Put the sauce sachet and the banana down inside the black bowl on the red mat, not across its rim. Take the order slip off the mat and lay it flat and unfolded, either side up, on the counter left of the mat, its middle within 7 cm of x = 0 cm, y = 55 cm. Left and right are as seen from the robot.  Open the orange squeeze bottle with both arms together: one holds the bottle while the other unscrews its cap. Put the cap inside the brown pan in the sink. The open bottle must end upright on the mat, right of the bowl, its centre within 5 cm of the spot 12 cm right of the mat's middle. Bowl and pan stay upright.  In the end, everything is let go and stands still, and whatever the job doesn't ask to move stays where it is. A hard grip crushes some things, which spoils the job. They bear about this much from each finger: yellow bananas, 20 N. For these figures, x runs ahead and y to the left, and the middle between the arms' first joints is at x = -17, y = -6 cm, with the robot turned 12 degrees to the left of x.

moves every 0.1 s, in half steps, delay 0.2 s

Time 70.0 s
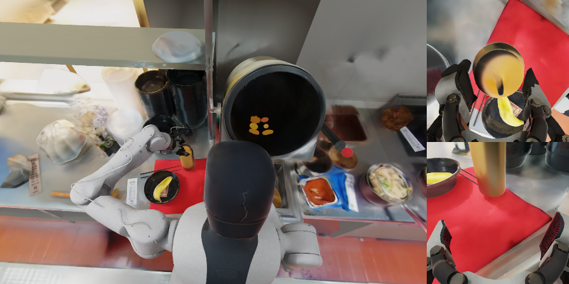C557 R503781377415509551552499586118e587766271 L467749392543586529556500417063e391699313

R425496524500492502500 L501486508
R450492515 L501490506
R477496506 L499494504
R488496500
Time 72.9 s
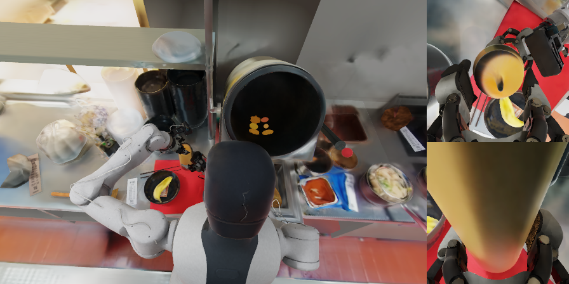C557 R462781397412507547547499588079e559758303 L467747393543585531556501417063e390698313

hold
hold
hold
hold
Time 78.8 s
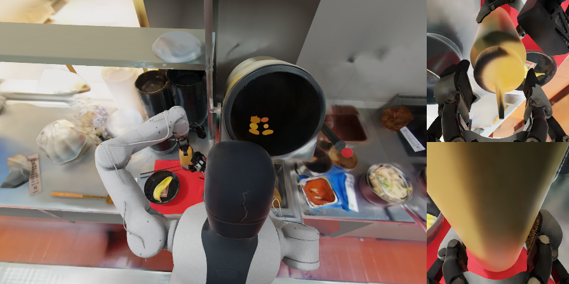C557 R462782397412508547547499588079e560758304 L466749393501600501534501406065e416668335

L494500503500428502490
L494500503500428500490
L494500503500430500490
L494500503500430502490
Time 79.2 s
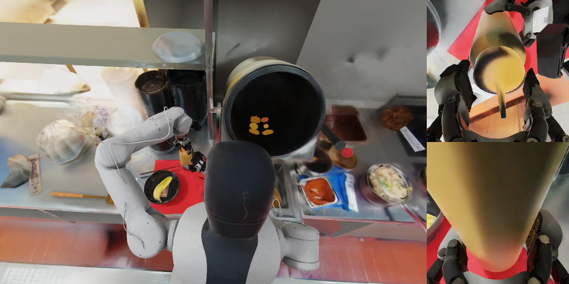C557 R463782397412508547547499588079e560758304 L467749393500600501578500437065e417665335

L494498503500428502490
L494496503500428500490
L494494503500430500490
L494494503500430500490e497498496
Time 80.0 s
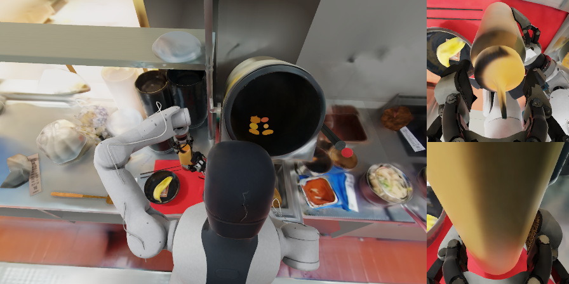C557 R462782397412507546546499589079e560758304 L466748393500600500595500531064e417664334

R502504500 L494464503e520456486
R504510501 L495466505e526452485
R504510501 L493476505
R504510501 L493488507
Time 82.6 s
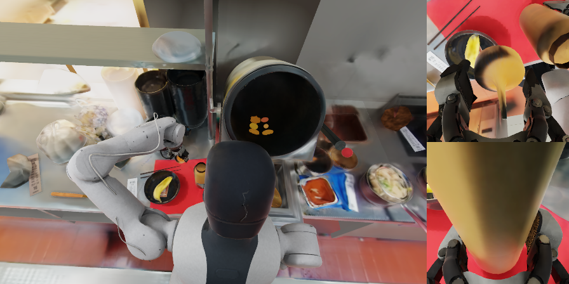C557 R486784369413508549549500587079e582767272 L463740373503600506591499459064e411647317

R511514484 L495500452504546499490e460520469
R506514489500500498517 L499500464502534498490
R504514491497500496517 L500498476500520500490
R503512493497500496528 L498500488500508500490
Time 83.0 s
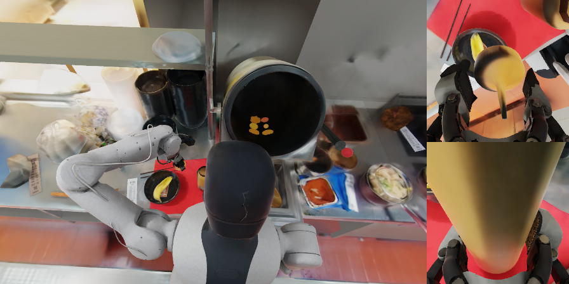C557 R489784365413506549549499587080e585766268 L462740364505600507573501431064e404649311

R503512495499500496518 L499502494
R503512493499500496510 L499502496
R501514494
R499510494
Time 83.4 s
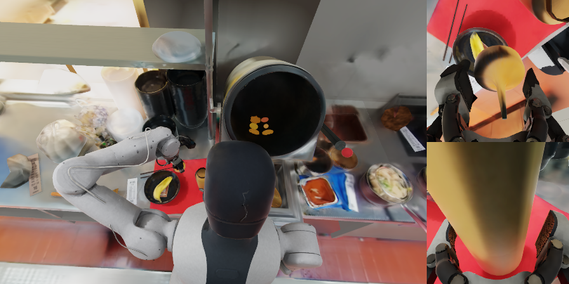C557 R489785365413506550550499587109e585766268 L461740362506600507569501427064e402650309

R499504496
R500504498
hold
hold
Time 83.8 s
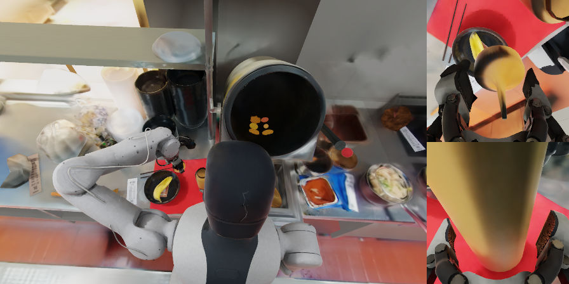C557 R489786365413507549550499587109e586766267 L461740362506600507569501427064e402650309

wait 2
R515500491 L510500490500506500490
R529498482 L521498482502510498490
R567496465 L549496458503520495490
R594492450 L572494438505530495490
R619492450498506498500 L595502430504530497490
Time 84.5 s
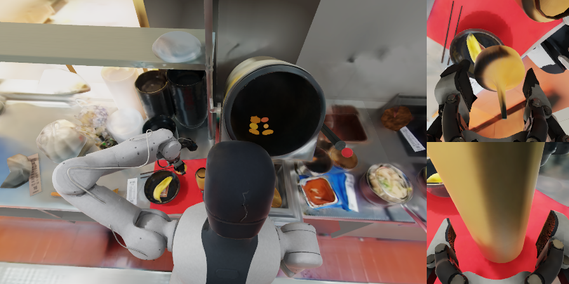C557 R493786362413507549549499587109e589765264 L465740359508599507565500424064e403649309

R627488452498512498500 L608508433504524497490
R631484462500518498500 L616520444502516498490e571482564
R633482469499520496500 L620526454502508498490e588492577
R633478473497522496500 L625534459
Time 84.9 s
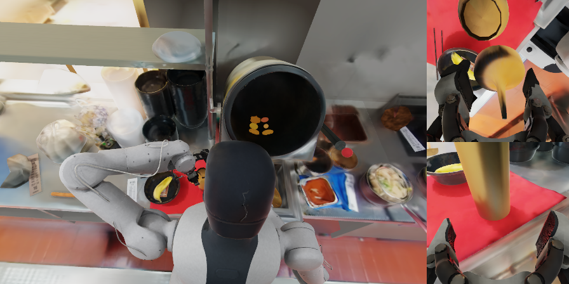C557 R516783353416507555555500584109e604757251 L484741347512599508551501414064e411645314

R631476474497522496500 L625536463502504498490
R631476474497522496500 L619552474501500496490
R632478476497522496500 L612568481501498496490
R630476476497524496500 L595588497503494493490
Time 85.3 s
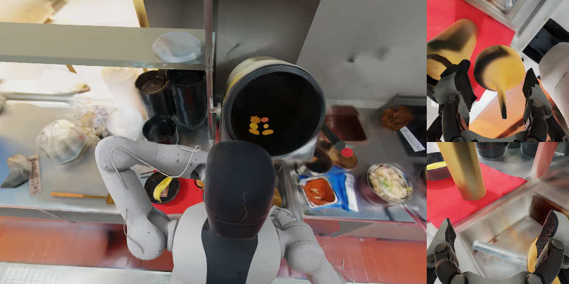C557 R543777349426508567567500574109e616743238 L509747340515598510550501414064e431645329

R630476478497526496500 L584602505504490491490e584592568
R631474480495528497500 L566614516504486491490e568606561
R633474482495528497500 L560618517502488489490
R631470484497530496500 L558616530504488491490
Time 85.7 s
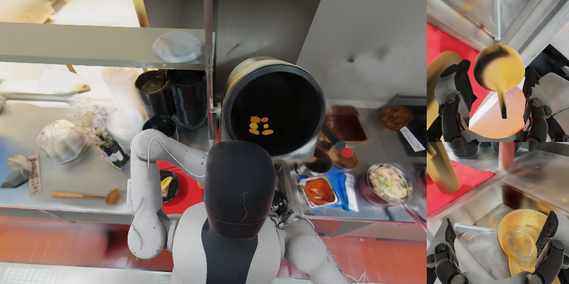C557 R569772345440510579579500561109e620728226 L528765341520597516556502417064e451658342

R634470485497532496500 L564612537506486491490
R616472487498528498500 L573602545506486491490
R602476489498524498500 L576598549506488491490
R572486491498518498500 L584586558508490490490
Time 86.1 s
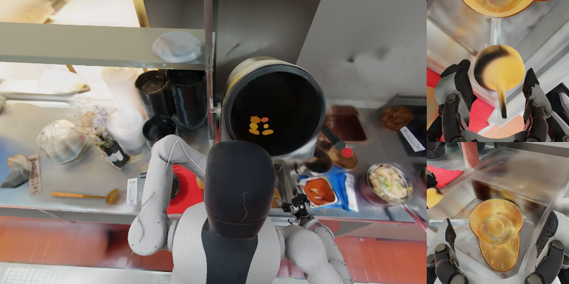C557 R595766342457513589590500543109e616720217 L541787349526594523563501422064e463678348

R550494493498512498500 L584580560508490490490
R526502495498506498500 L578566557508492490490
R514504497 L568560550507492493490
R509506496 L547540536505494495490
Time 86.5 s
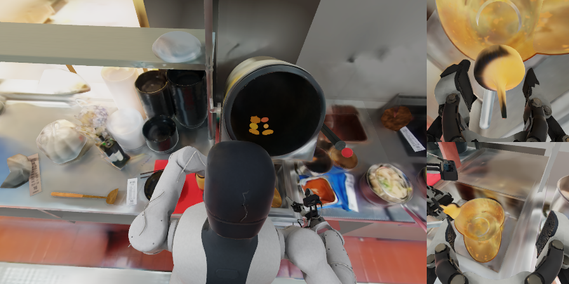C557 R606762341466513593594499534109e612717214 L558803361531590530568501427064e476695346

R509504496 L530526519e513550483
R510504498 L512512508e499532494
R506504499 L504506499
R504502499
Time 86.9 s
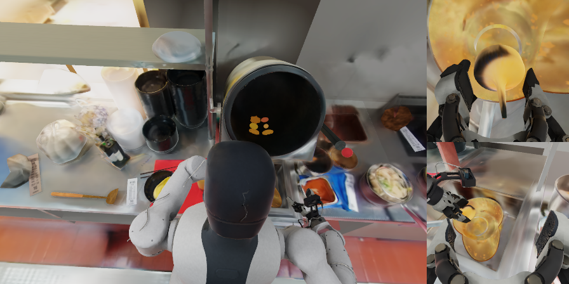C557 R607763341467514593594499534109e612717214 L566810367533588534570502429064e482706342

hold
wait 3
L505514505502496498490
L510526510504494497490
L519550513506492497490
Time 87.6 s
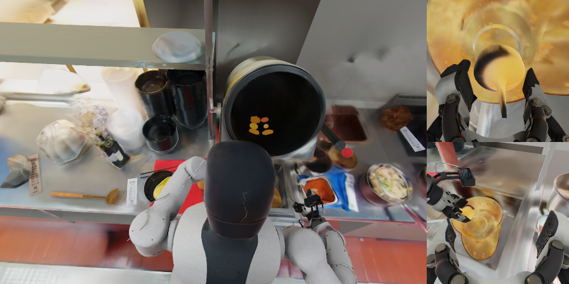C557 R608763341467514593594499533109e612717214 L567811368533588534571501430064e483708341

L526566520507490495490
L521568516505492495490e523580449
L516558511503494495490e521572447
L511546504497494496490
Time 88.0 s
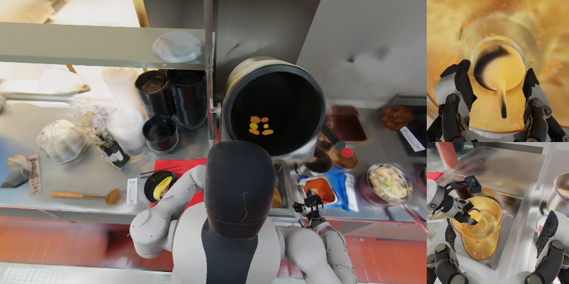C557 R608763341467514593594499533109e612717214 L571820372533585540575502434064e487717336

L511532502
L504516501500500500519
L502506498500498500519
L504500497500500500515
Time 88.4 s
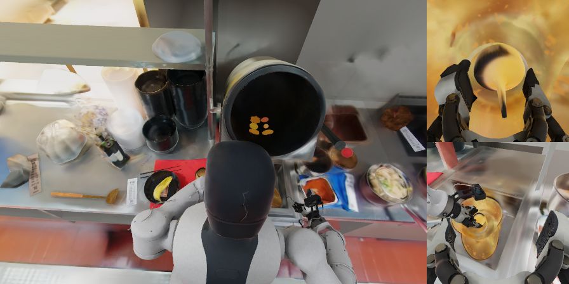C557 R608763341467514593594499533109e612717214 L572829374534585541577501436065e491727328

L504500497
L504500497
L504500497
hold
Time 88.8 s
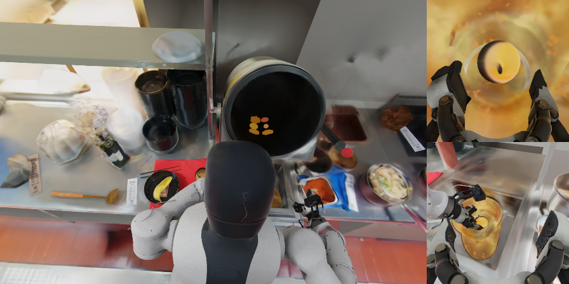C557 R608763341467514593594499533109e612717214 L572829374533585541577501436081e491728327

hold
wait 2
L495486495
L492470489
L482442481
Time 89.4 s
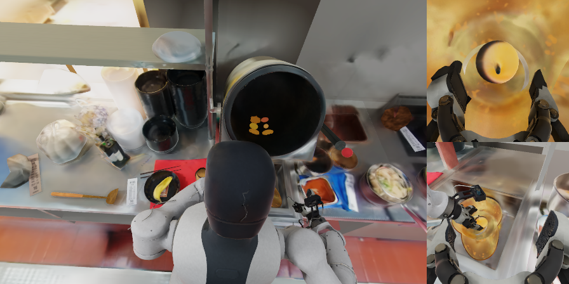C557 R608763341467514593594499533109e612717214 L572829373533585541577501436081e490727328

L475424472500502500500
L466406458496508503500
L460396448493512505500e427436556
L461402452493512505500e435440545
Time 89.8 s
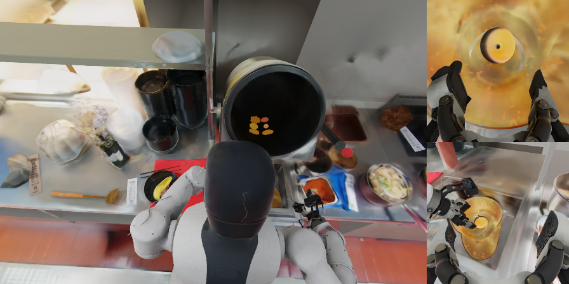C557 R608763341467514593594499533109e612717214 L568817368532586540576501436081e481719338

L468412459494508503500
L476440472496506503500
L487462484
L491484496
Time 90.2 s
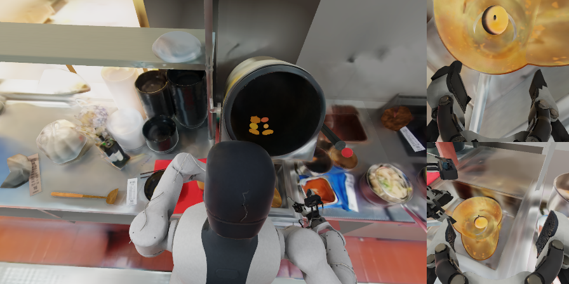C557 R608763341467514593594499533109e612717214 L561800358532589534572501430081e470708346

L496494499
hold
hold
hold
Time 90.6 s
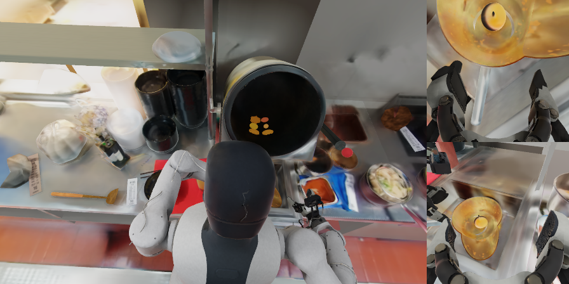C557 R608763341467514593594499533109e612717214 L559797357532589533571501430081e468705347

hold
hold
hold
hold
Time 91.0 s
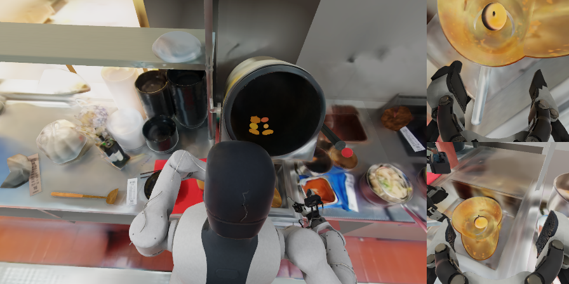C557 R608763341467514593594499533109e612717214 L559797357532589533571501430081e468705347

hold
hold
hold
hold
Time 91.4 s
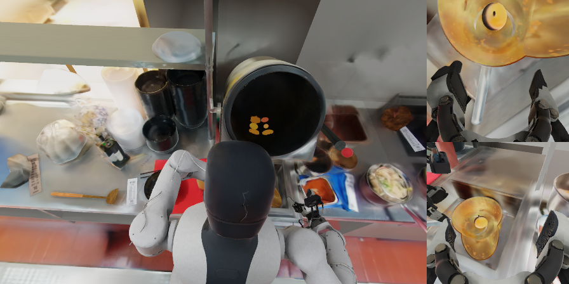C557 R608763341467514593594499533109e612717214 L559797357532589533571501430081e468705347

hold
hold
hold
hold
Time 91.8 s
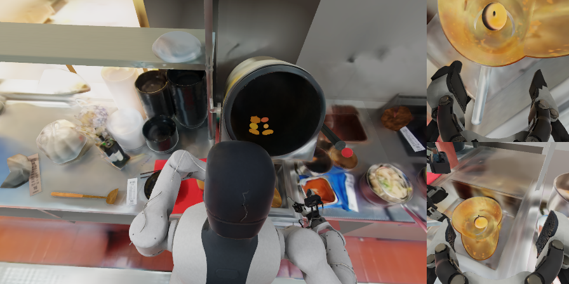C557 R608763341467514593594499533109e612717214 L559797357532589533571501430081e468705347

done
